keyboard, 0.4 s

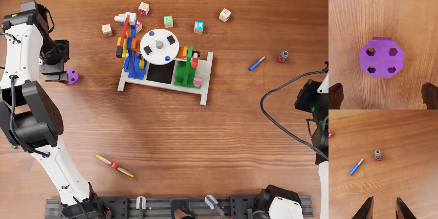R 374 650 266, 22 62 76, 96 0 -28, 23. L -322 793 382, 3 100 4, -4 -3 100, 80. Camera 886, -1 95 30, 100 1 0

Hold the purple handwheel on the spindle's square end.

R> x1 L> f1
